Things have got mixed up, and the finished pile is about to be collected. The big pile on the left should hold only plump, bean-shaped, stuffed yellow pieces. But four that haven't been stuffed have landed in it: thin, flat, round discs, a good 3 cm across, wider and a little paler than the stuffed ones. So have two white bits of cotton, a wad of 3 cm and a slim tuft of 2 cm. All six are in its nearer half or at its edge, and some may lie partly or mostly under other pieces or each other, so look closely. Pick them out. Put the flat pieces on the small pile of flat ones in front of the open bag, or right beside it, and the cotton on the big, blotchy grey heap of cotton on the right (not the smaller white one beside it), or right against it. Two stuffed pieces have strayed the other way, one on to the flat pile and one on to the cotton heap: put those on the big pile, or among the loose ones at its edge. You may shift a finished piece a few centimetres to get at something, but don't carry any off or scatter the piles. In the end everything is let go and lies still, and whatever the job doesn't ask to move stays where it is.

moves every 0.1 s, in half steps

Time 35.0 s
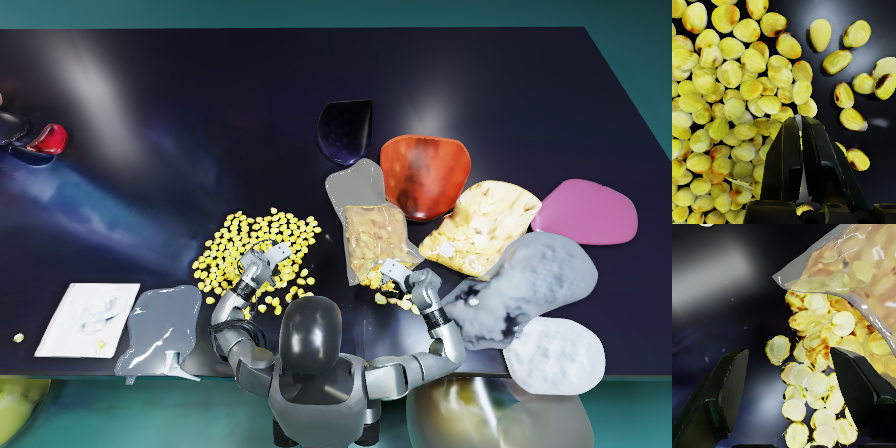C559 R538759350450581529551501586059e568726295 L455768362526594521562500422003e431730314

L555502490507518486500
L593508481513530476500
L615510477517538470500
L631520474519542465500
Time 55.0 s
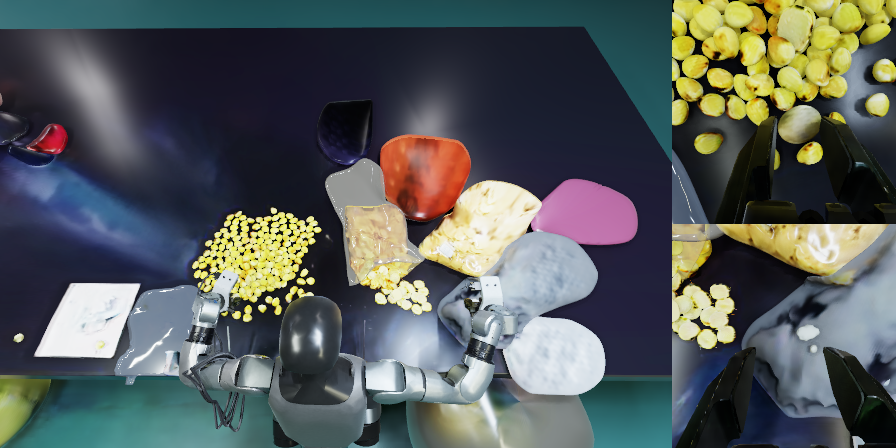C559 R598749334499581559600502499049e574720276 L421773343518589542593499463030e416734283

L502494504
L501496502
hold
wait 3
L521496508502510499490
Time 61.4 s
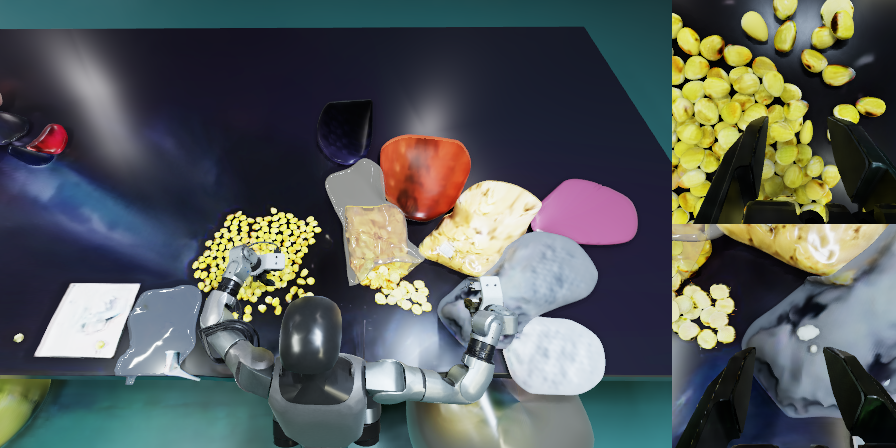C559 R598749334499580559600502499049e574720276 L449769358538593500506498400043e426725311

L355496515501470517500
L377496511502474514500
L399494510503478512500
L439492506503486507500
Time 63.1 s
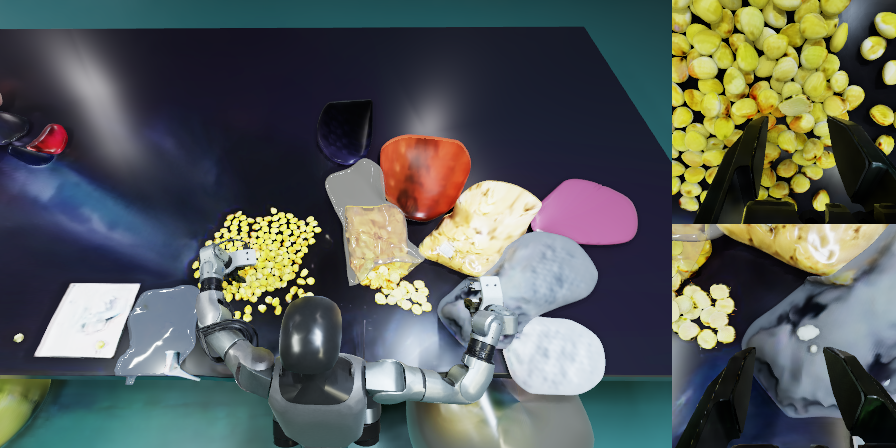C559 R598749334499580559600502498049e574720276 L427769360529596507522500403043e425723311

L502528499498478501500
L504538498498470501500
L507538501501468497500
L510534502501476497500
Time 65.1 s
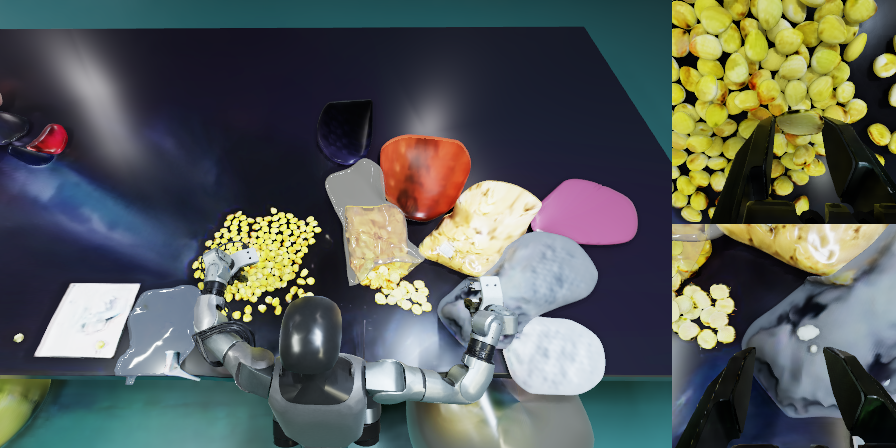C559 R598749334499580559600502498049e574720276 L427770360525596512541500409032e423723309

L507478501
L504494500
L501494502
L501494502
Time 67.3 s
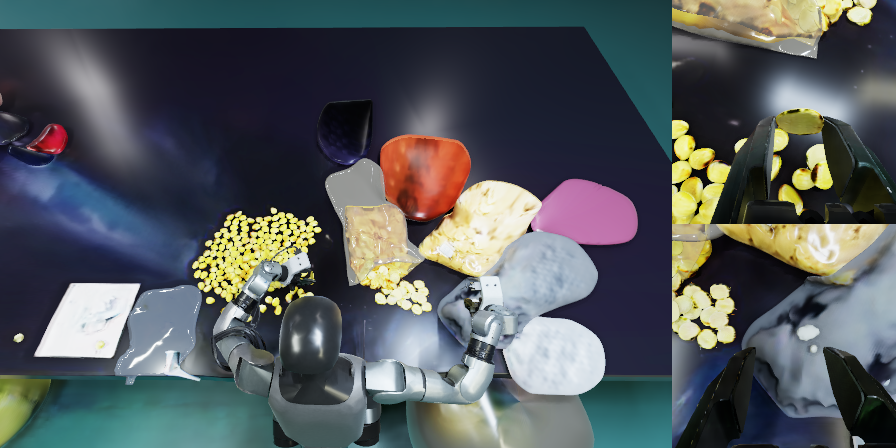C559 R598749334499580559600502498049e574720276 L485766358572566521530497405032e432738309

L641502494507508481490
L639506491506508489490
L636512490506508493490
L634516484503508503490
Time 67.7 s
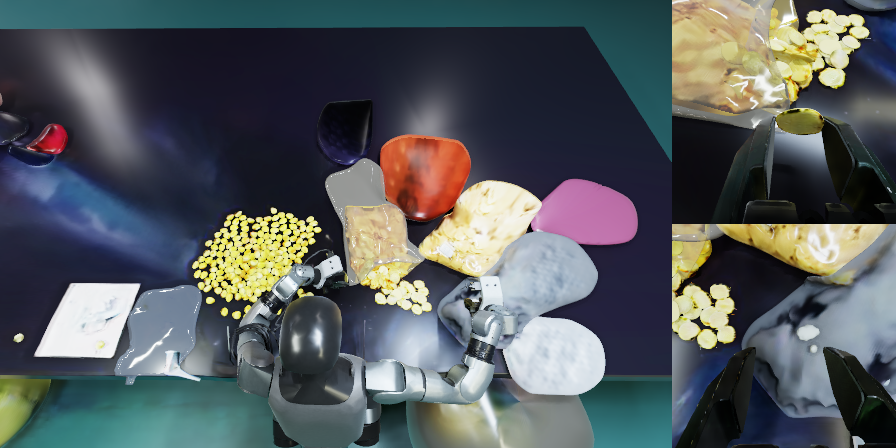C559 R598749334499580559600502498049e574720276 L512765356580558518524496403032e448743314

L632520480503506507490
L632522476503506512490
L629526473503506512490
L607530479503506512490
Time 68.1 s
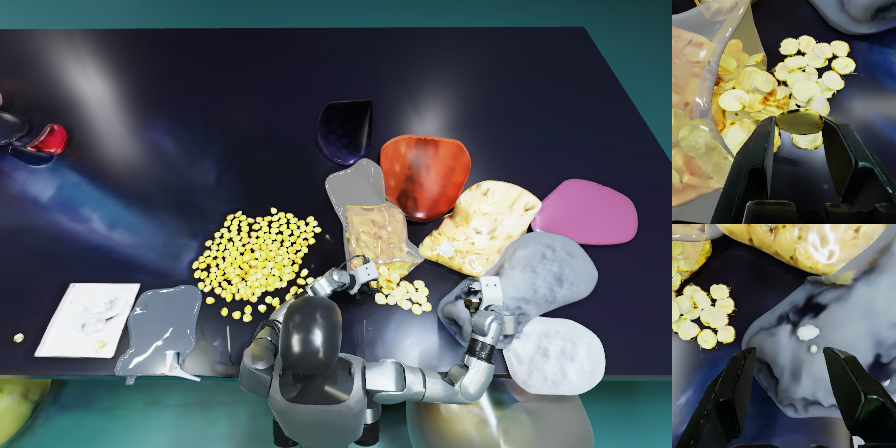C559 R598749334499580559600502498049e574720276 L536767351579560514520497402032e466741316

L587534484504504509490
L563540493505502506490
L553544495504502505490
L531540501
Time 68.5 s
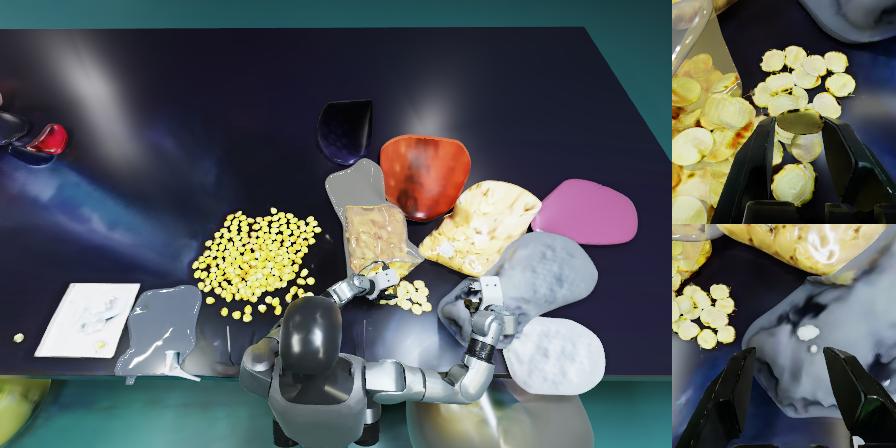C559 R598749334499580559600502499049e574720276 L549773350577562513519497402032e479737314

L515536500
L503522501
L505506497
L506498495504504500514
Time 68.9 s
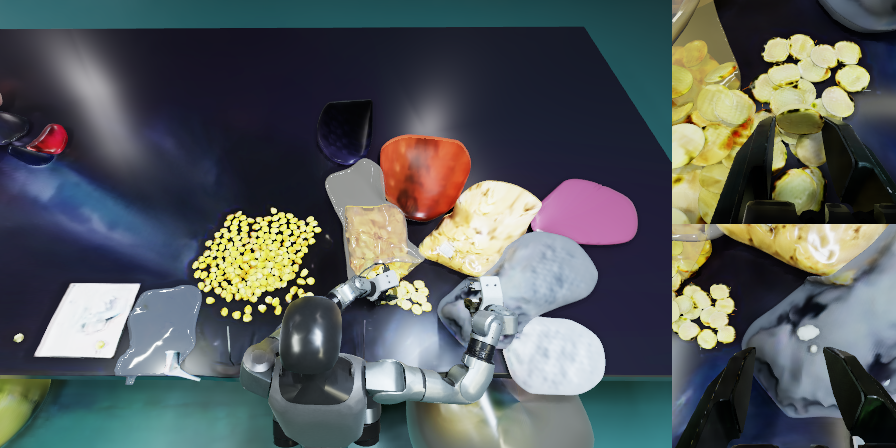C559 R598749334499580559600502499049e574720276 L548778351576563515521497402034e482734313

L510496493504504500514
L510494493504504500510
L507498492504504500500
L505498496504504500500
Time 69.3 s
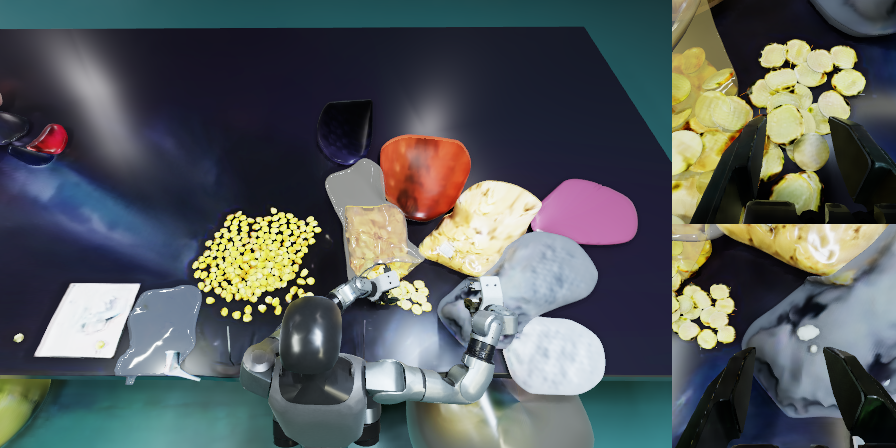C559 R598749334499580559600502499049e574720276 L550777350577562515520499402045e483735313

L502500495
hold
hold
hold
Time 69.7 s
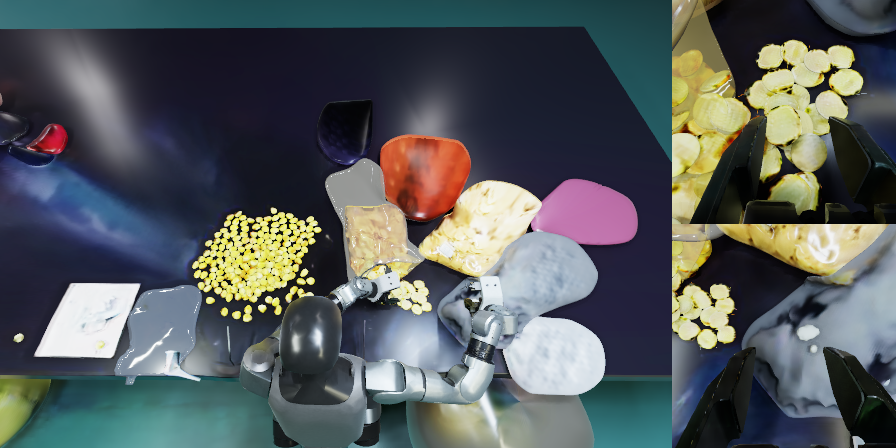C559 R598749334499580559600502499049e574720276 L550777350577562515519499402045e482735313

hold
hold
L488476499
L478450499
L442446494499510512500
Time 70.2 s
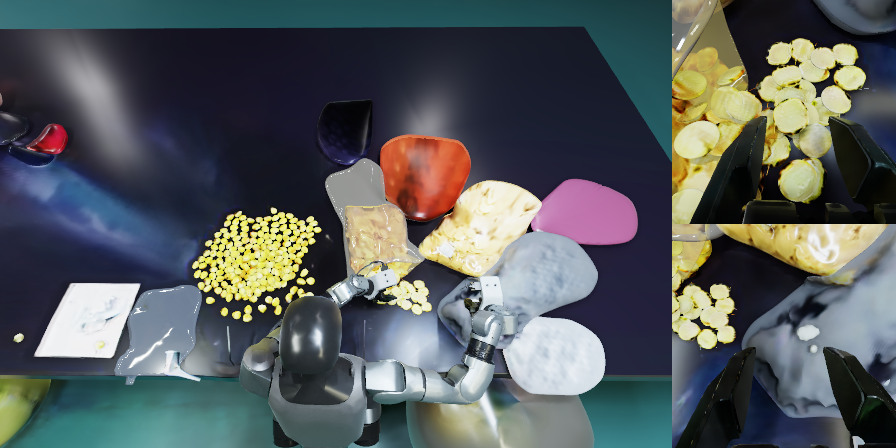C559 R598749334499580559600502499049e574720276 L545773351576564516519501402045e476737315

L414456485497520521500
L381476480493526532500
L371484474492530535500
L366488476492526535500
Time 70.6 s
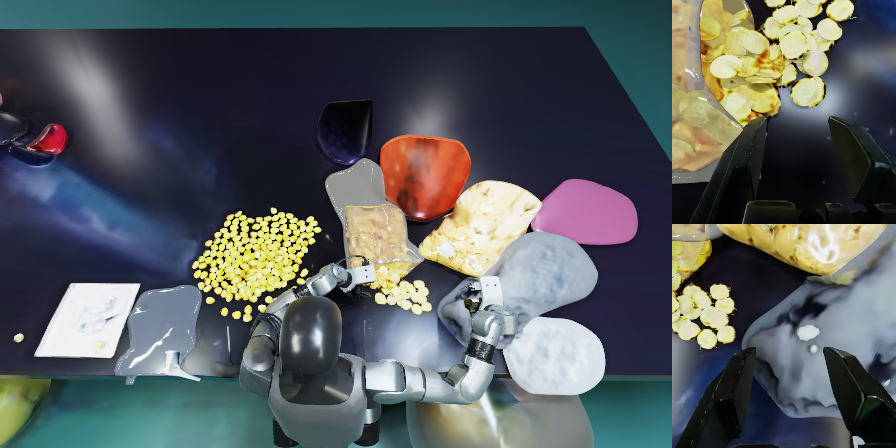C559 R598749334499580559600502499049e574720276 L523770350562578505506502400045e461736320

L365494479492522535500
L364502484491500533500
L363506486493482532500
L366512487495470531500
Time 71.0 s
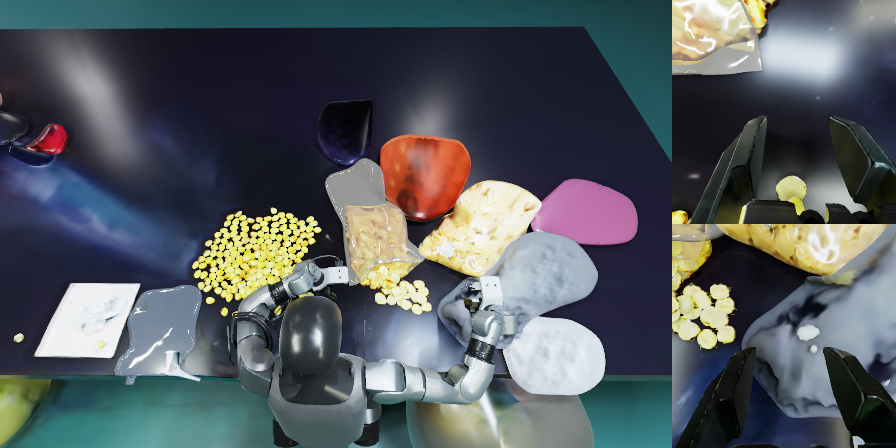C559 R598749334499580559600502499049e574720276 L497771348543590503508500400045e445732320

L368516491495468531500
L394514494495472527500
L413512498497478521500
L453506500498486510500
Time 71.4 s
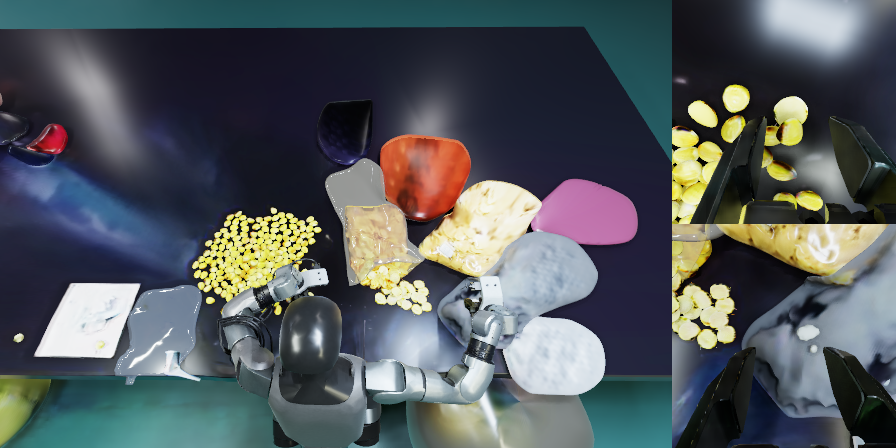C559 R598749334499580559600502498049e574720276 L479775347527596506523500403045e437730317

L478500501499492503500
L495496504
L496494506
L497494508
L497494508
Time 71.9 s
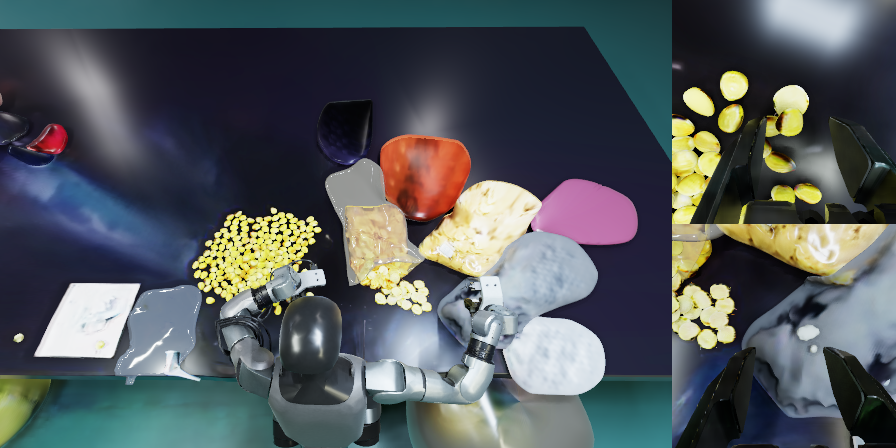C559 R598749334499580559600502499049e574720276 L477775347526597506524499403045e436730317

L498494505
L498496505
hold
hold
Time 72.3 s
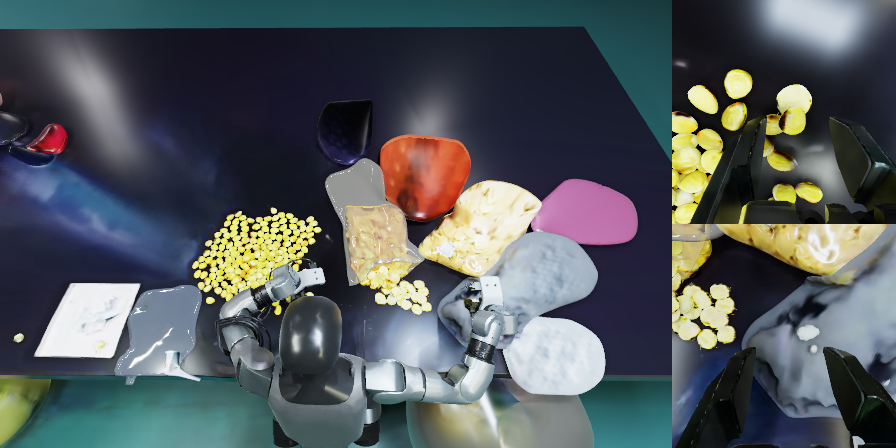C559 R598749334499580559600502499049e574720276 L477774347526596506526499403045e436730317

hold
hold
L505520502499508507500
L508540503497514512500
L506548504498512514500
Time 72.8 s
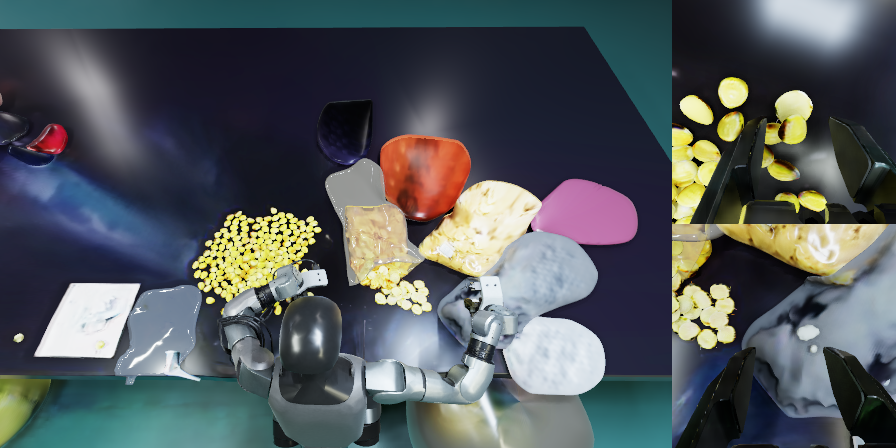C559 R598749334499580559600502499049e574720276 L478778347523597503521498402045e438731318

L502542504501508511500
L500534504501504506500
L501534502
L500524500
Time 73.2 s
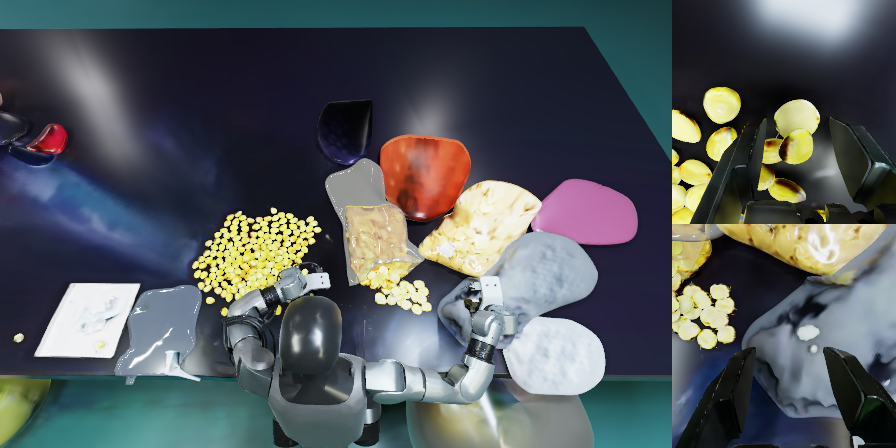C559 R598749334499580559600502499049e574720276 L479784348521598502519498402045e440733318

L500512500
L497506499503502501479
L497506499501502502479
L498504496501502502489
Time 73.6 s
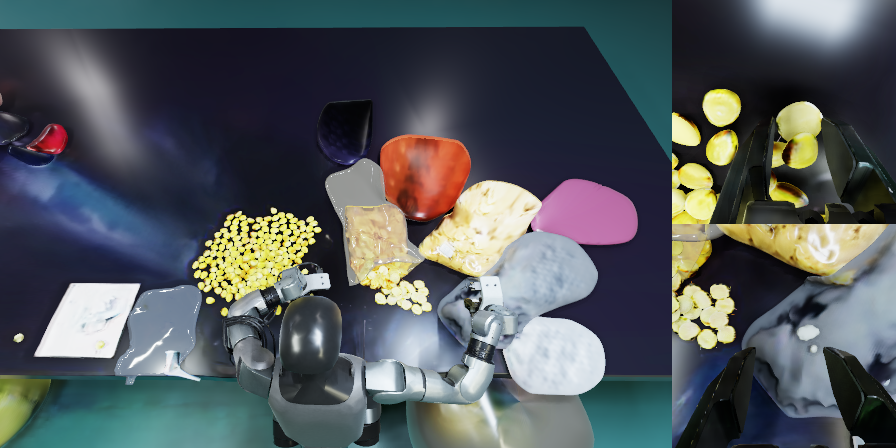C559 R598749334499580559600502499049e574720276 L479784348521598503519499402033e440733318

L498506496499500503492
L499504498501500502492
L499504498501500502492
L511500499
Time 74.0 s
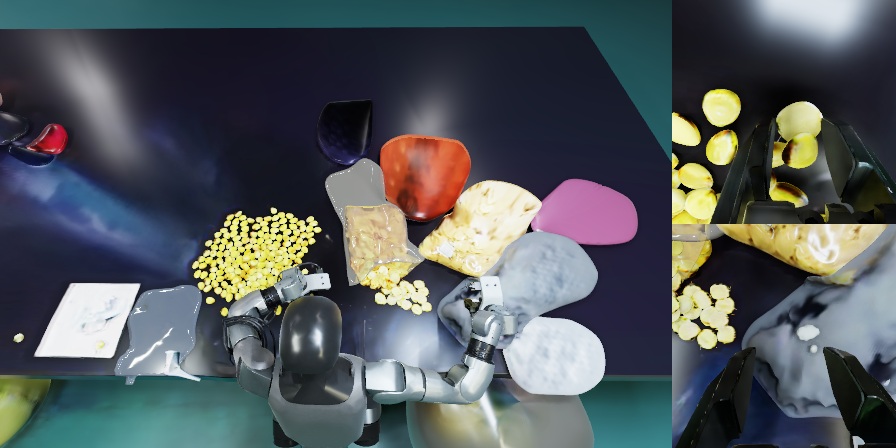C559 R598749334499580559600502499049e574720276 L479784348520598503519500402032e440733318

L522496501
L521474501500500496490
L512452501499500489490
L508432503502500481490
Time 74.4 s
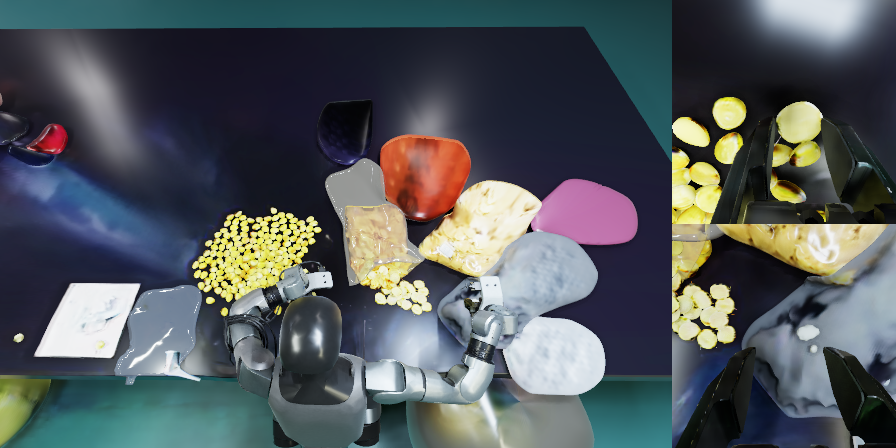C559 R598749334499580559600502499049e574720276 L481780348522597505519500402032e441732319

L512426501501500479490
L511448499502500486490
L511472499500502491490
L508488498
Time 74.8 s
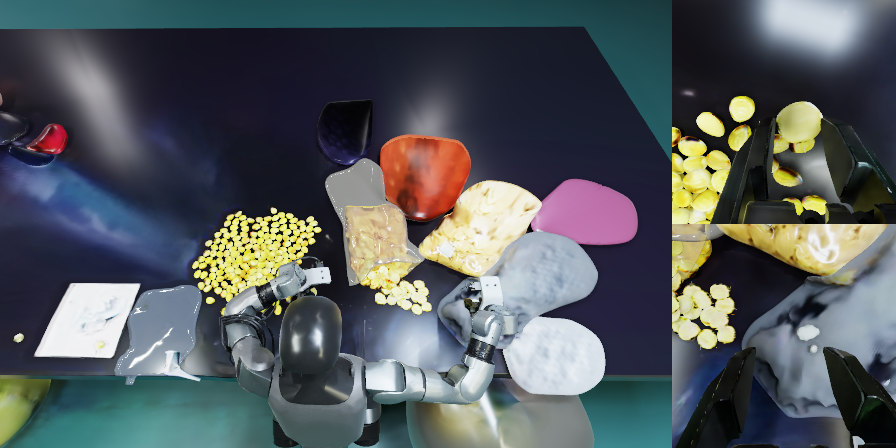C559 R598749334499580559600502499049e574720276 L482774348528596505519500402032e439730319

L504490500
L503490503
L503490503
L505492502
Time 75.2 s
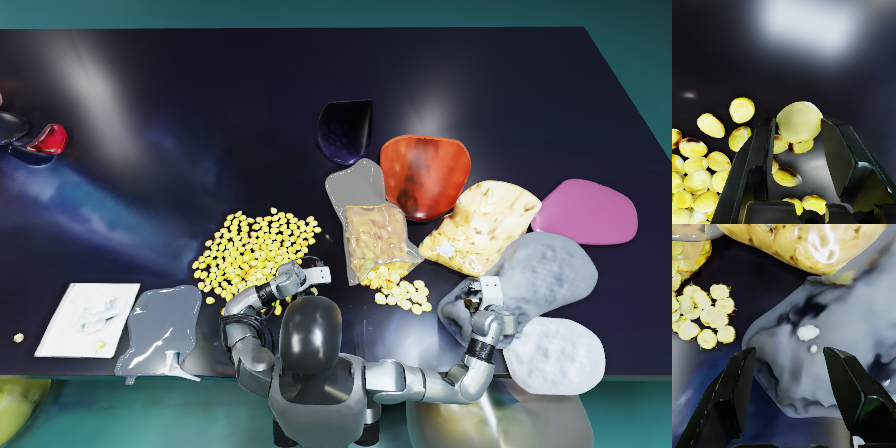C559 R598749334499580559600502499049e574720276 L482773348529596505518500402032e439729319

L503496501
hold
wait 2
L525494506501506493490
L550490512500512487490
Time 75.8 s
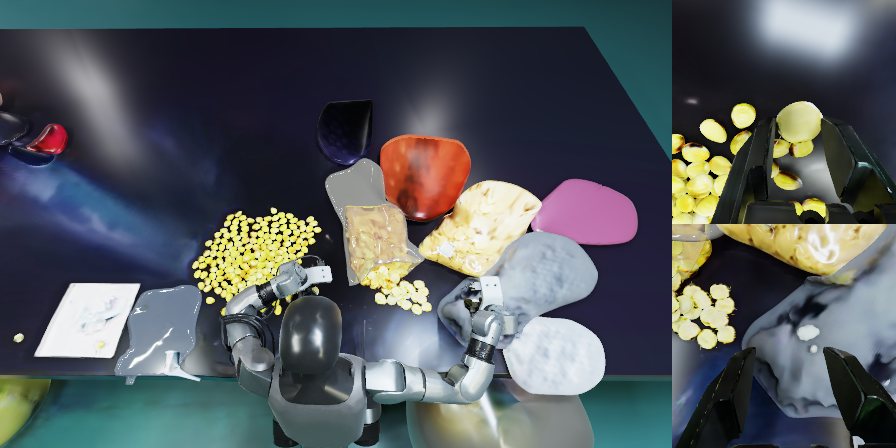C559 R598749334499580559600502499049e574720276 L485772349532595505516499401032e440729320

L590484522502522475490
L615480528501526469490
L631480525503530463490
L634484522505530463490
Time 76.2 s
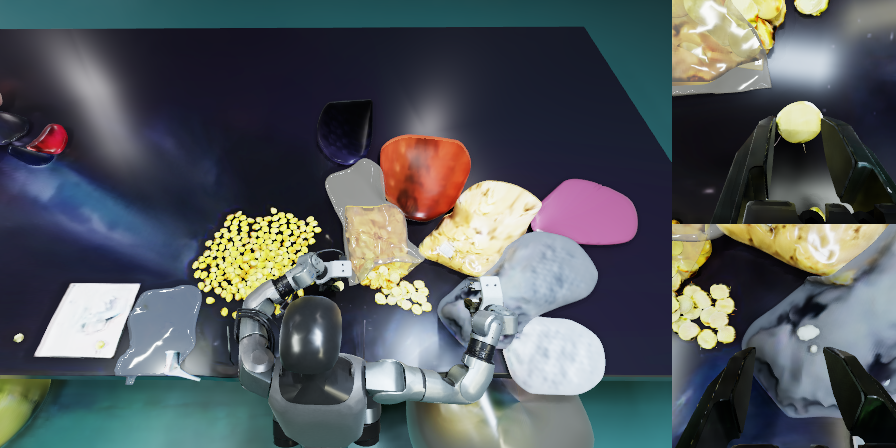C559 R598749334499580559600502499049e574720276 L506768352551586497499497400032e452730322

L637494509506506462490
L637500500506482462490
L632508485505468463490
L627512479501464464490
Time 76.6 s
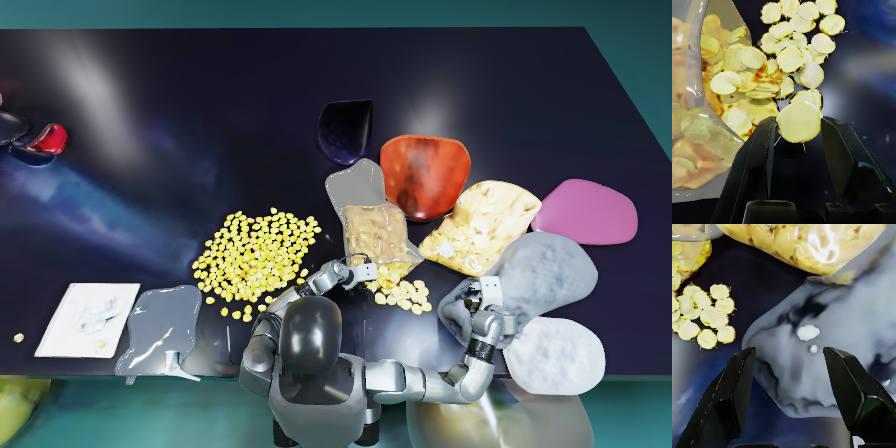C559 R598749334499580559600502499049e574720276 L532768350570571504506500400032e466736319

L606516482503470472490
L587520488503476479490
L563530497505488491490
L553538500504496498490
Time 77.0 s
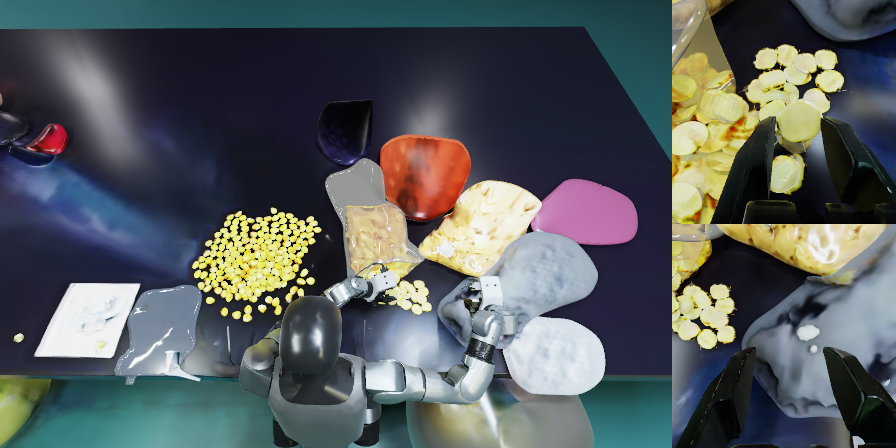C559 R598749334499580559600502499049e574720276 L547772347577562513518497402032e476739313

L529540502
L515536500
L504522500
L505506497
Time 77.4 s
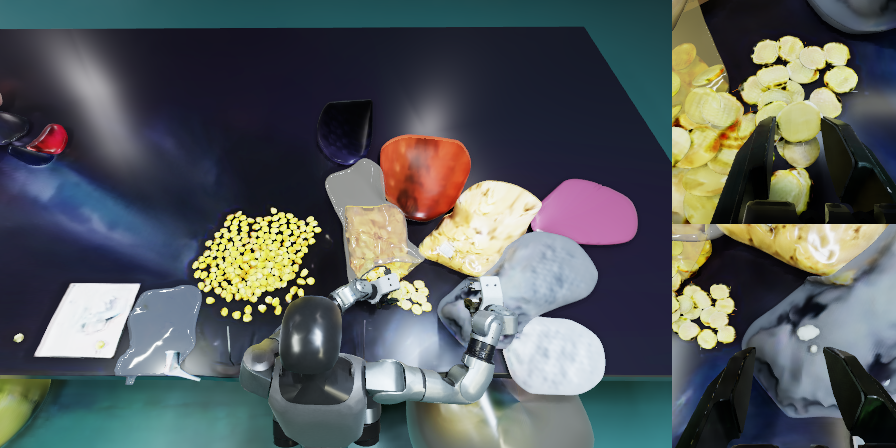C559 R598749334499580559600502499049e574720276 L549777348576563514520498402032e481737312

L506500495504502500514
L506498493504504500514
L506498493504504500510
L505502491
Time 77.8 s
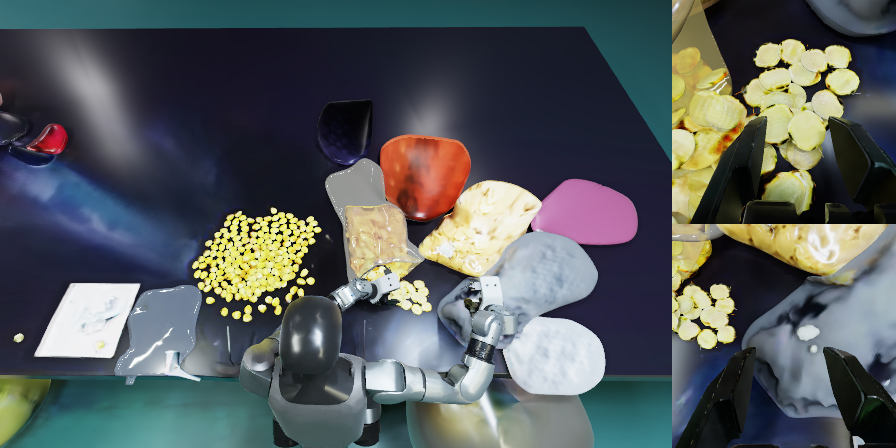C559 R598749334499580559600502499049e574720276 L550777348577562515520499402045e481737312

L505504491
L504502494
hold
hold
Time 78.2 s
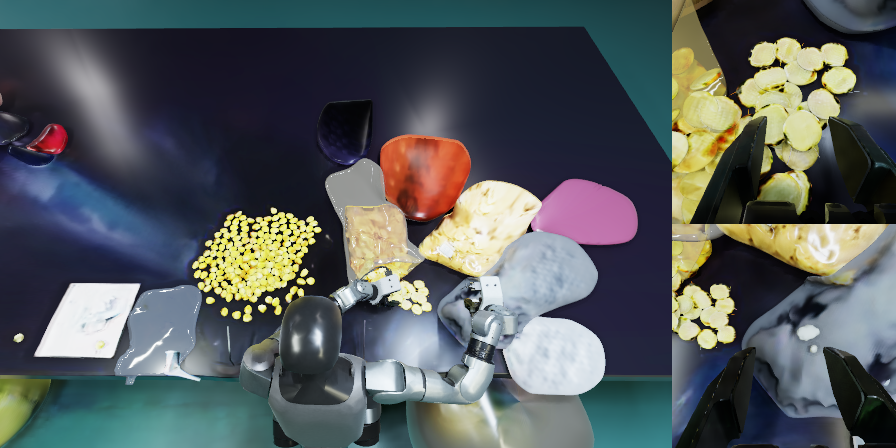C559 R598749334499580559600502499049e574720276 L550777348577563514519500402045e481738312

hold
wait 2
L491476500
L481450498
L449440504499504489515
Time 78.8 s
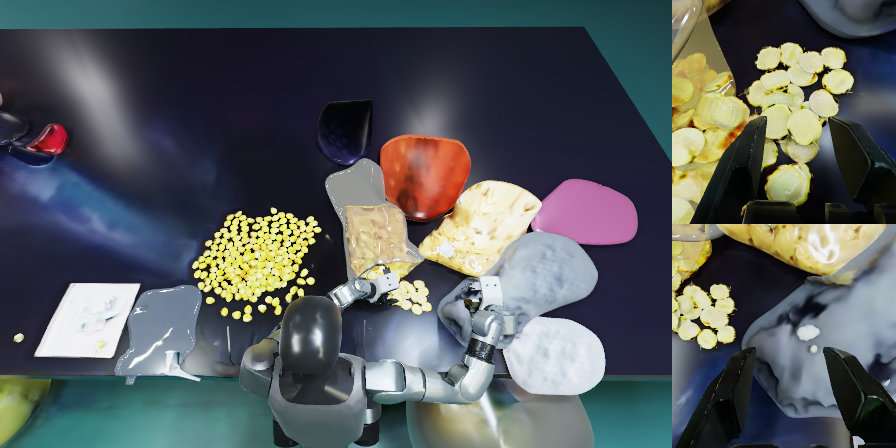C559 R598749334499580559600502499049e574720276 L547773348577562515519501402048e476740313

L426442508500508480515
L401444511502512471508
L396436504505514463500
L402440502503490479500
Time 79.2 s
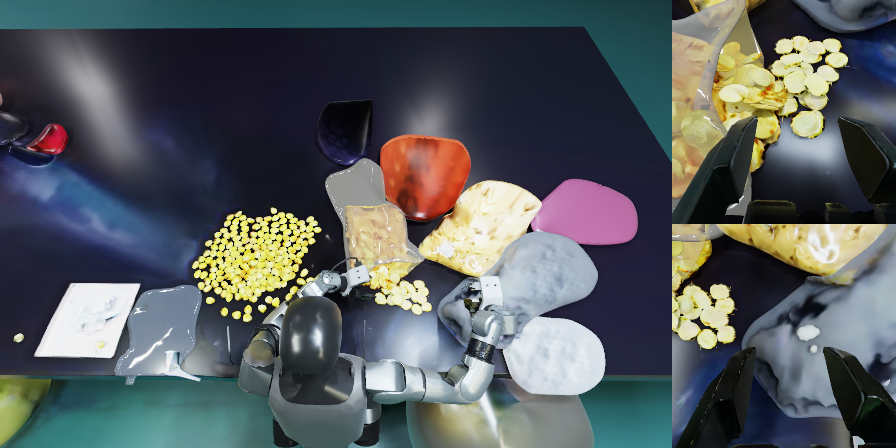C559 R598749334499580559600502499049e574720276 L527767351584552514516500401059e458746313

L417442497500468496500
L422450490495454509500
L413462492492448512500
L422472494494456511500
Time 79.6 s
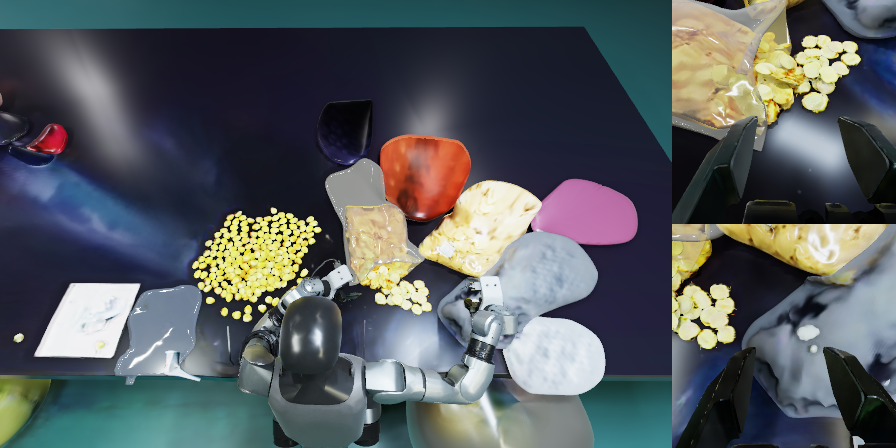C559 R598749334499580559600502499049e574720276 L514759349577555533540500408059e452750308

L434480495494464511500
L460490499496480506500
L479500499495490504500
L489504501
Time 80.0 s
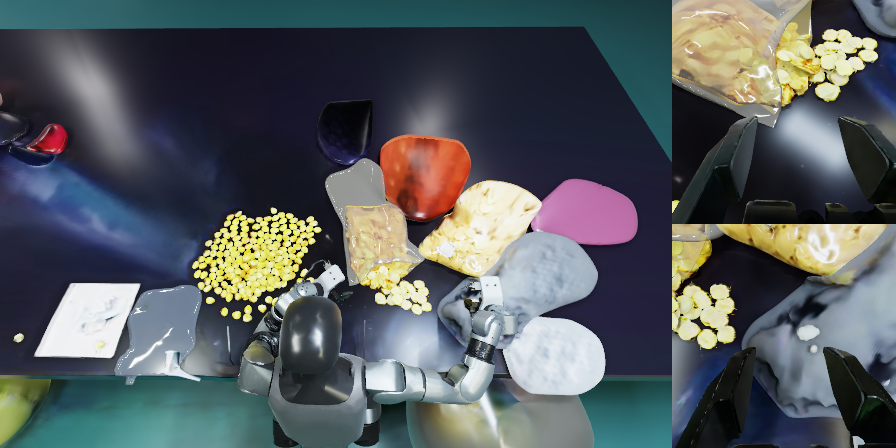C559 R598749334499580559600502499049e574720276 L508756348570558541550501413059e452751307

L494504501
L496500502
hold
hold
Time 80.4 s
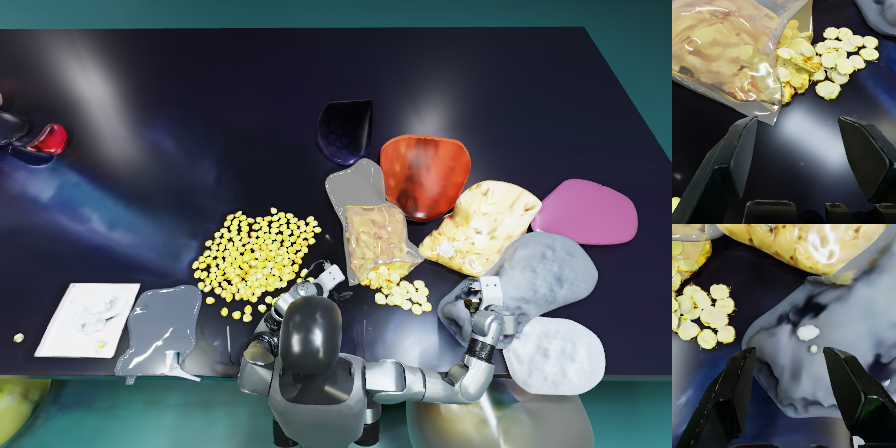C559 R598749334499580559600502499049e574720276 L508757348570558541550500414059e453751307

hold
hold
hold
hold
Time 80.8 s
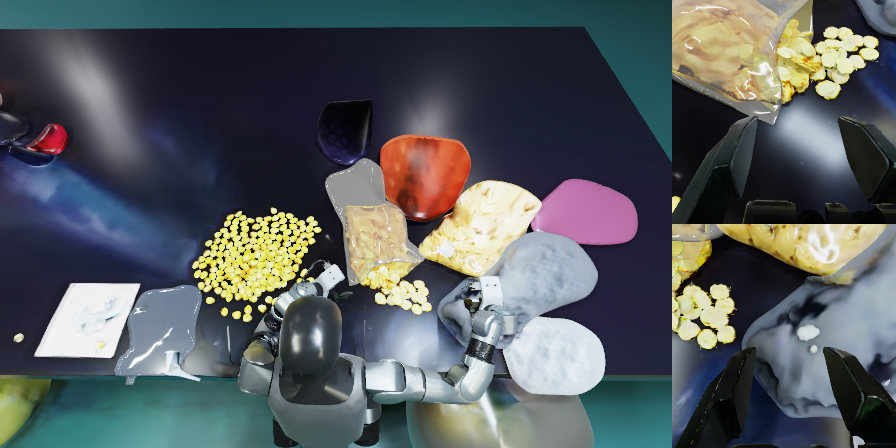C559 R598749334499580559600502499049e574720276 L508757349570559541551500414059e453751307

hold
hold
hold
hold
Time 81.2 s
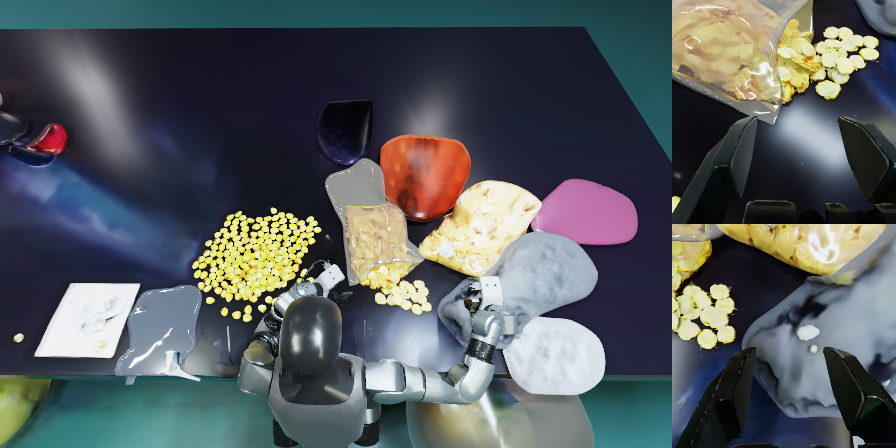C559 R598749334499580559600502499049e574720276 L508757349570559541551500414059e453751307

hold
hold
hold
hold
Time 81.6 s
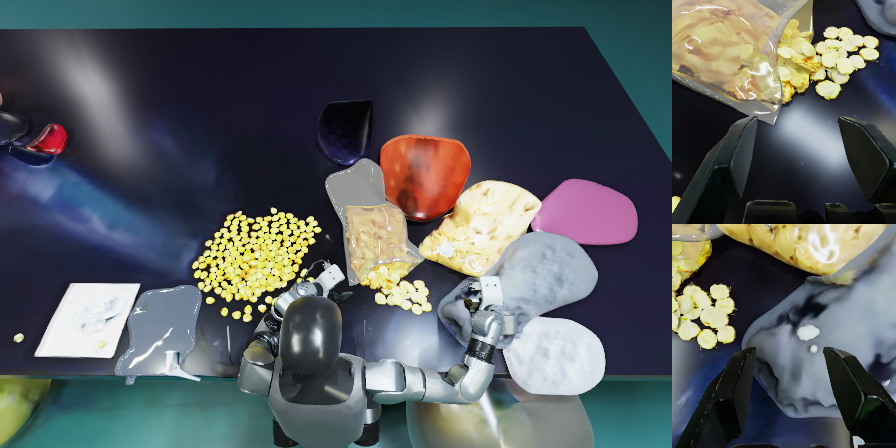C559 R598749334499580559600502499049e574720276 L508757349570559541551500414059e453751307

done
